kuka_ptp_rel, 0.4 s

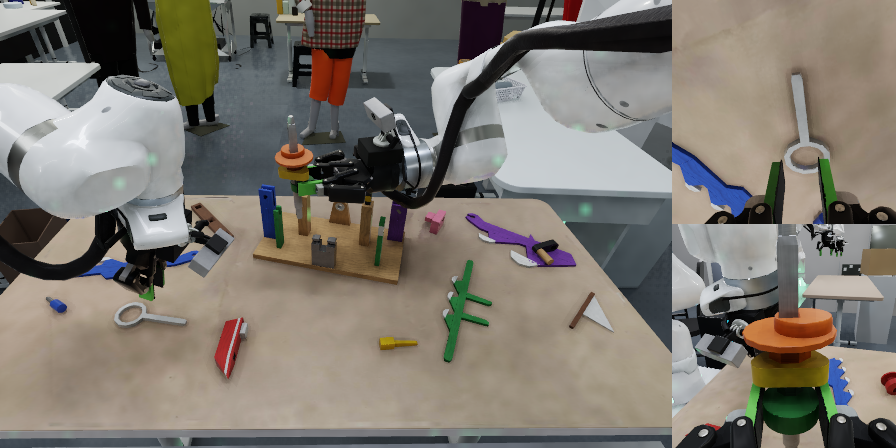R joints 36 16 -18 -116 96 91 -132, 467 45 232, -27 96 0, 96 27 3, 40. L joints -24 -22 -1 -150 16 124 70, 365 295 88, 3 23 -97, -98 21 2, 28. Camera -75 5 557, 79 -3 -61, -2 -100 2

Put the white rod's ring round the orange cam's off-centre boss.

R: GRIP(0.3)
L: PTP_REL {A1 0.67, A2 0.92, A3 -0.10, A4 -1.76, A5 1.39, A6 2.79, A7 -1.33}
L: GRIP(28.4)
